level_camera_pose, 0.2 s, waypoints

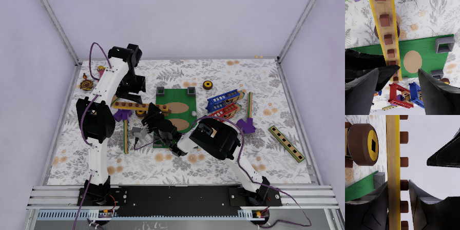R -111 859 548, -62 6 78, -3 -100 5, 27. L -151 800 569, -3 100 4, 17 -3 98, 62. Camera 944, -1 86 51, 100 1 0
R472715387438506578497400505027 L462700392497600504517497598062

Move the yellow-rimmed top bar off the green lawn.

R473709389440498580503400499000 L462700392497600502517498599062
